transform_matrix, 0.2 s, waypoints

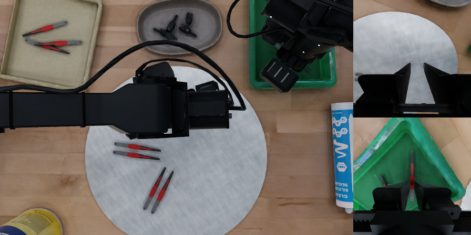R 140 -249 32, 0 -1 -100, -77 63 -1, 8. L 23 -11 50, 5 -15 -99, 26 -95 16, 27. Camera -2 -15 704, 2 1 -100, -1 -100 -1
right matrix: -0.633 -0.774 0.002 0.140 -0.774 0.633 -0.008 -0.249 0.005 -0.007 -1.000 0.032; gripper: 0.008
left matrix: 0.963 0.264 0.054 0.023 0.269 -0.951 -0.153 -0.011 0.011 0.162 -0.987 0.050; gripper: 0.027

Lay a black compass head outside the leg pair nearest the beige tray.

right matrix: -0.641 -0.768 -0.003 0.140 -0.768 0.641 -0.011 -0.249 0.010 -0.005 -1.000 0.070; gripper: 0.000
left matrix: 0.577 0.809 0.109 0.183 0.797 -0.529 -0.291 -0.038 -0.178 0.255 -0.950 0.057; gripper: 0.028
